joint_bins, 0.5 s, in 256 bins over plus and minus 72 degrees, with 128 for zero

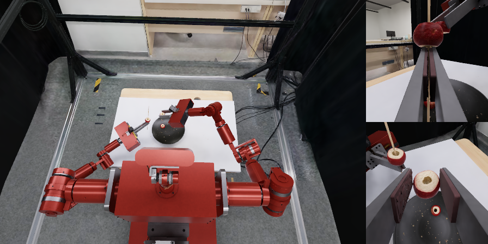R joints 148 -94 -120 -64 61 70 -34, 480 65 199, 25 80 -55, 94 -34 -7, 29. L joints -85 -66 132 -87 11 -35 -25, 448 159 147, 57 -80 17, -82 -58 1, 1. Camera -157 -42 1257, 49 -1 -87, 2 -100 2

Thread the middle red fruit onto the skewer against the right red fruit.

157 119 139 139 137 146 138 72 128 128 128 128 128 128 128 0
